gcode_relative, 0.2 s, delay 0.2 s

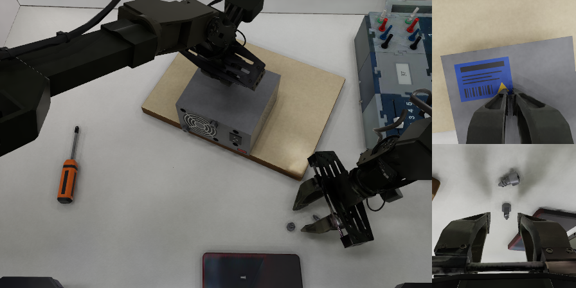R 197 -134 46, -13 47 -87, -97 -26 1, 33. L 427 -2 133, 28 -19 -94, -58 -82 -1, 3. Camera 22 -6 677, 44 4 -89, 2 -100 -4

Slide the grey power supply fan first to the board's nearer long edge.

T1 G91 G1 X-0.5 Y0.3 Z-0.4 A0.0 B0.0 C0.0 S32.2
T2 G91 G1 X-0.1 Y-0.2 Z-0.8 A0.0 B0.0 C0.0 S0.0
